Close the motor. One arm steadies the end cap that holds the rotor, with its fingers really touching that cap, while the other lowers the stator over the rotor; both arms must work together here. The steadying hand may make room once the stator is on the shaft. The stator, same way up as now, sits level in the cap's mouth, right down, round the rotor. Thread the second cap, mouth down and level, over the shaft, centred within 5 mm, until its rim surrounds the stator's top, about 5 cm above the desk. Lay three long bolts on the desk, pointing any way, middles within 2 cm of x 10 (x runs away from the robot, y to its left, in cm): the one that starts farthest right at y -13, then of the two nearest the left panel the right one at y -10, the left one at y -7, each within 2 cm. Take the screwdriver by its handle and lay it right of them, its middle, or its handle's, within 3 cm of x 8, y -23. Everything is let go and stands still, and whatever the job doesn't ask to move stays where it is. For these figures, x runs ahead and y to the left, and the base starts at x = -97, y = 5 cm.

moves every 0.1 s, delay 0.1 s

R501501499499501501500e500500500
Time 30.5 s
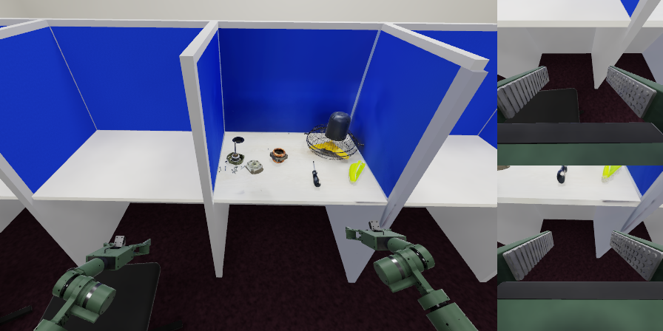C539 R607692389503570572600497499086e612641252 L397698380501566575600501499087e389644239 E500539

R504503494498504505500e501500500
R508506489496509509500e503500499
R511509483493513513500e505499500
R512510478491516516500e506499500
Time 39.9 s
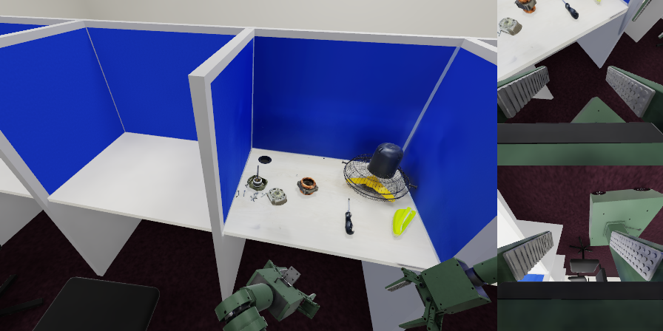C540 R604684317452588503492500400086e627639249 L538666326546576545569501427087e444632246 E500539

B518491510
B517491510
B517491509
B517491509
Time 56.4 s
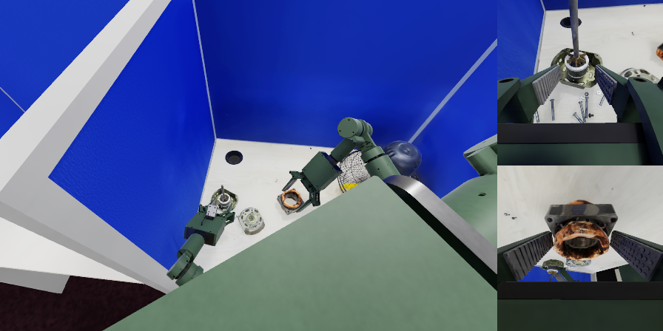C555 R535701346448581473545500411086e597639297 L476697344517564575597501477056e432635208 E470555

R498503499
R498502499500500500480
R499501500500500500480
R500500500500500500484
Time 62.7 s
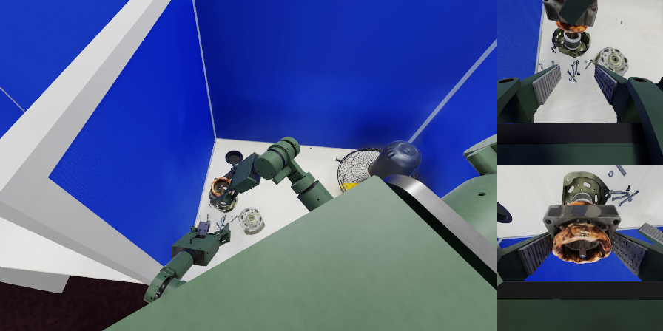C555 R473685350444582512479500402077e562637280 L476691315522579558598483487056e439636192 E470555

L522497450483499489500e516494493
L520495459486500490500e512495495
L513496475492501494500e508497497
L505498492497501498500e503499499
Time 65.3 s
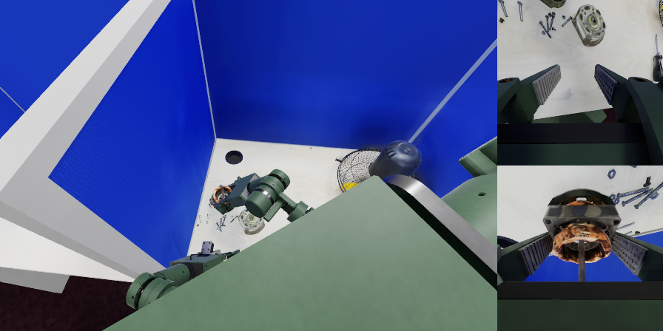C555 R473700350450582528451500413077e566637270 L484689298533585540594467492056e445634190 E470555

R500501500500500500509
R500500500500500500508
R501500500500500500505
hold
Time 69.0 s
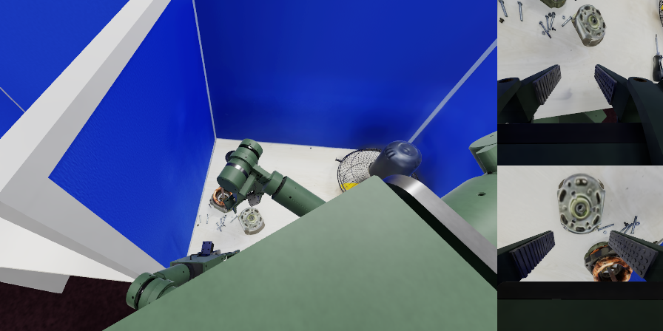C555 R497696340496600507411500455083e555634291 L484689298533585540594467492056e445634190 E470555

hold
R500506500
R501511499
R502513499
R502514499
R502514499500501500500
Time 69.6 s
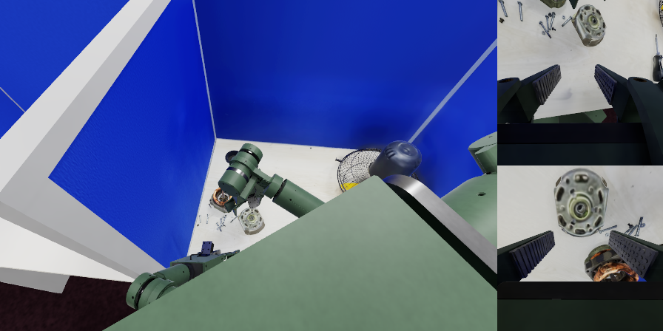C555 R497702339496600507411500455083e556634290 L484689298533585540594467492056e445634190 E470555

R502508499
R502508498
R502511496
R502508497
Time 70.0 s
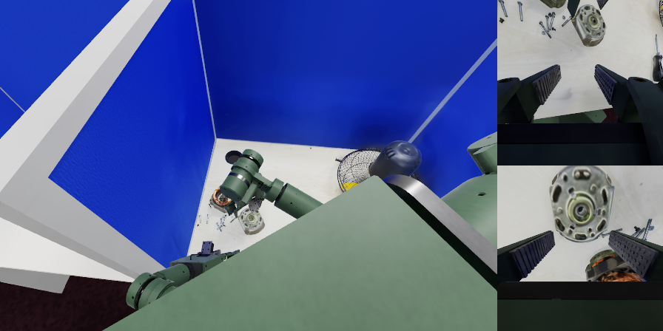C555 R498706338496600507411500455083e558635289 L484689298533585540594467492056e445634190 E470555

R502504498
R501503498
R501502499500500500482
R501501500500500500482
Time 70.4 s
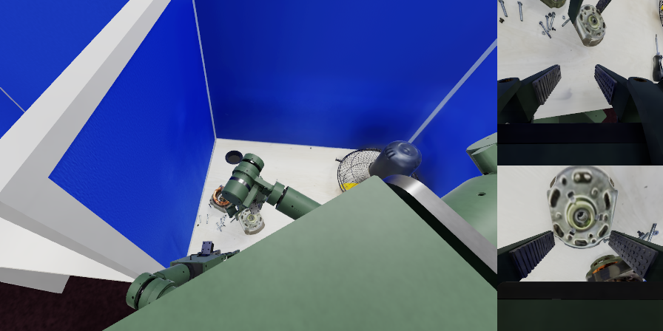C555 R498707338496600507411500455080e559635288 L484689298533585540594467492056e445634190 E470555

R500500500500500500485
R499500500500500500487
R500498499500500500487
R500499500501500500487
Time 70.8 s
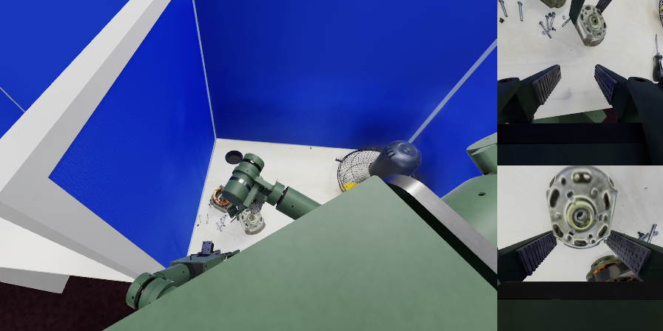C555 R498707338496600507410500455078e559635288 L484689298533585540594467492056e445634190 E470555

R500492500
R500485500500499500490
R498474501500492500490
R498465501500486500490
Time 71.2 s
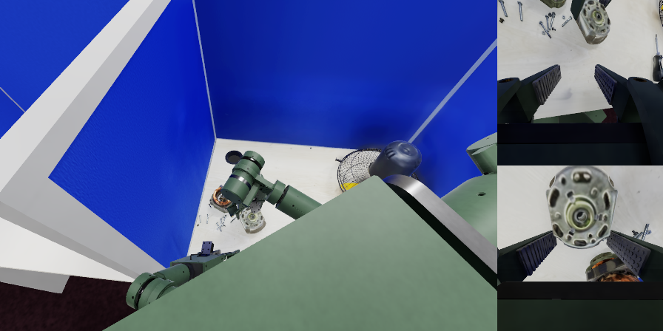C555 R499700337497600507413500451078e557635289 L484689298533585540594467492056e445634190 E470555

R495460503500484500490
R492459504500484501490
R488459505500484501490
R487459506501483500490
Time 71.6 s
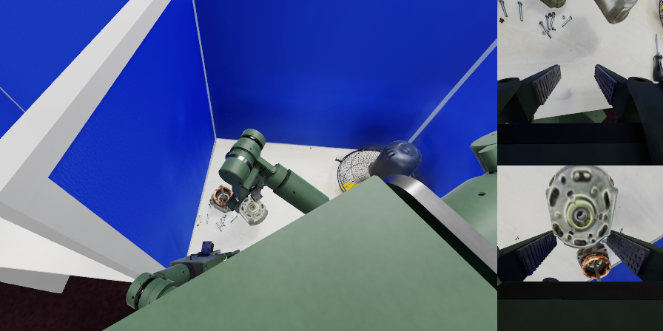C555 R496683338495600505428500431078e552631296 L484689298533585540594467492056e445634190 E470555

R487459507501483500490
R486460506500483501490
R488466506500486501490
R491473505501490500490
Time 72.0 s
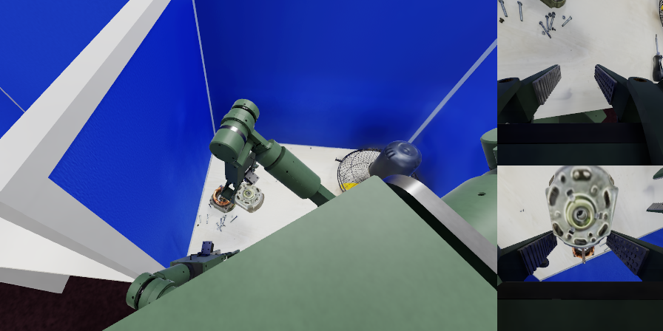C555 R491667341494600504447500415077e545626304 L484689298533585540594467492056e445634190 E470555

R495486502500495500490
R498496501
hold
hold
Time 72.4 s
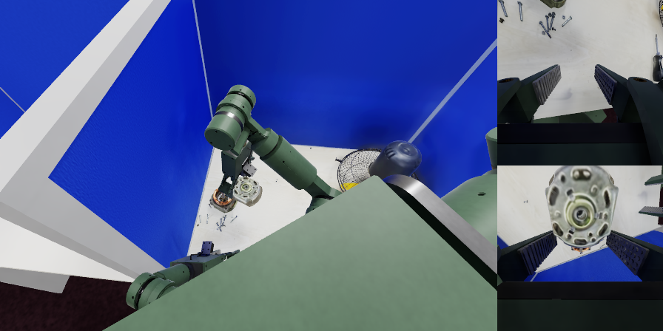C555 R489663341493600503451500413077e543623308 L484689298533585540594467492056e445634190 E470555

hold
R493502502501499500490e500499503
R477508508502497501490e499493513
R463515514502496501490e498487524
R460522519e497481530
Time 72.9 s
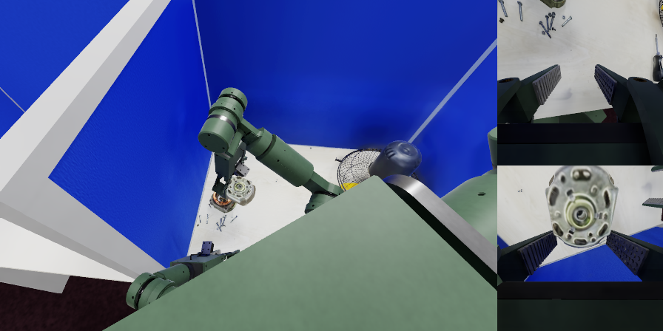C555 R479667344491600505454500411077e542620313 L484689298533585540594467492056e445634190 E470555

R467525523500501500490e497479530
R478522523500504500490e498481525
R489514517500504500490e499487516
R497505507e499494506
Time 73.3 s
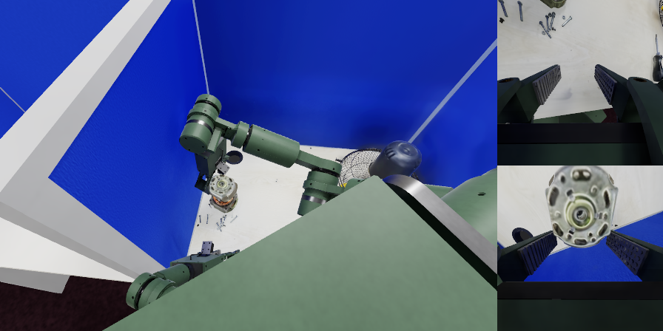C555 R468676352491599505451500413077e541614322 L484689298533585540594467492056e445634190 E470555

hold
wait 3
R500501501
R500502501
R500502500
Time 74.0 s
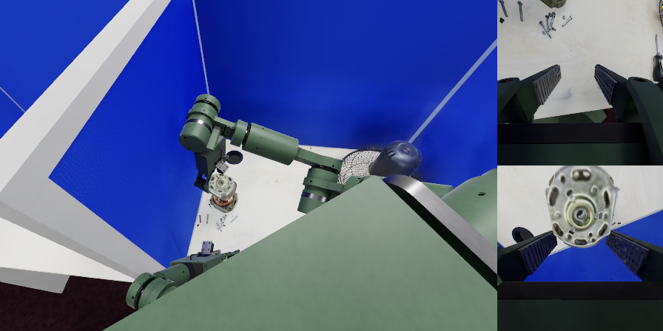C555 R468677353491599505451500413077e541613323 L484689298533585540594467492056e445634190 E470555

R499502500
R499502500
R500502500
hold
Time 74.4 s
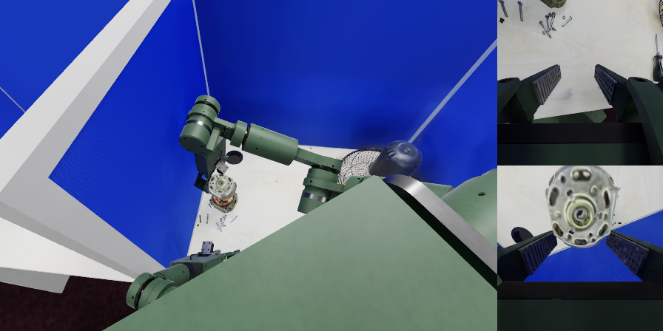C555 R468677353491599505451500413077e541613323 L484689298533585540594467492056e445634190 E470555

R500502500
R500503501
R500502501
R500500500
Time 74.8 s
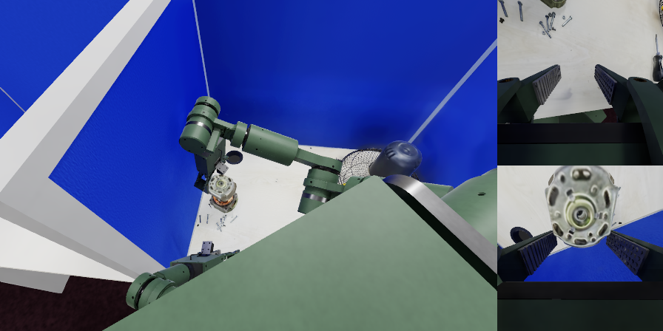C555 R468678353491599505451500413077e542614323 L484689298533585540594467492056e445634190 E470555

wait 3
R500497500501500502490
R499495500502500504490
R500497500
hold
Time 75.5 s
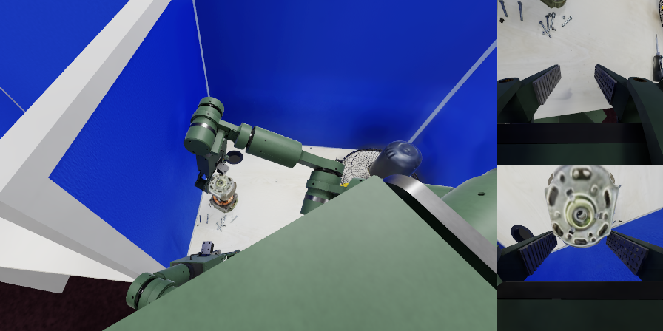C555 R468677353488599507451500413077e544615323 L484689298533585540594467492056e445634190 E470555

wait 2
R500501500
hold
R500502500
R500502500
R500502500
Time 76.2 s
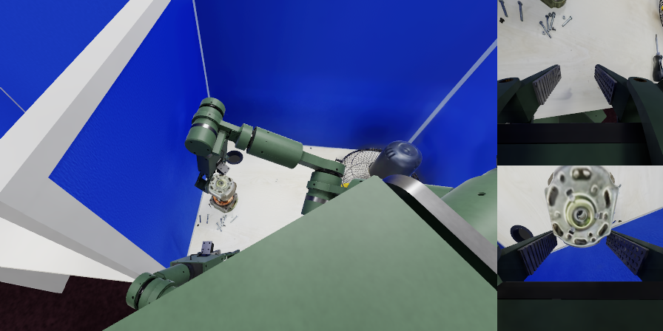C555 R468677353488599507451500413077e544616322 L484689298533585540594467492056e445634190 E470555

R500502500
R500502500
R500502500
R500500500
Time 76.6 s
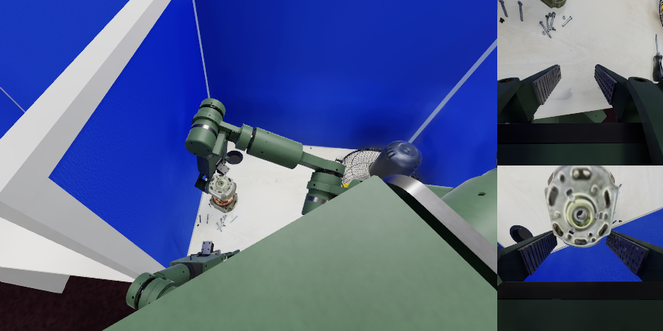C555 R468678353488599507451500413077e544616322 L484689298533585540594467492056e445634190 E470555

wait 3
R499498500501500501490
R499495499502500503490
R500497499
hold
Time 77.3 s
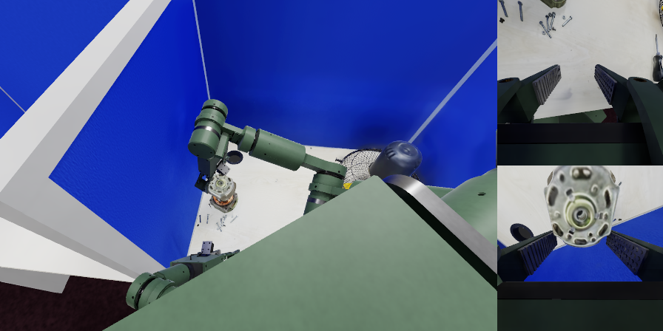C555 R468677353485599508451500413077e545617322 L484689298533585540594467492056e445634190 E470555

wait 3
R500501500
R500502500
R500502500
R500502500
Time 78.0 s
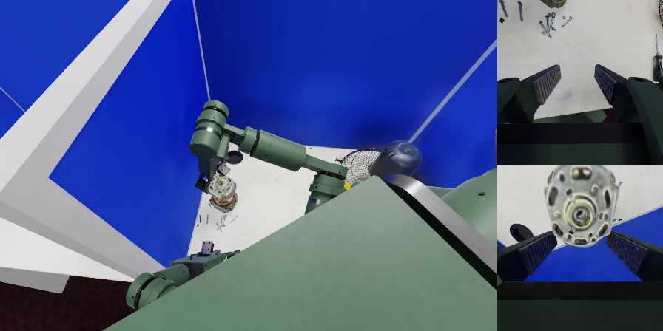C555 R468677353485599508451500413077e546617322 L484689298533585540594467492056e445634190 E470555

R500502500
R500502500
R500502500
R500500500
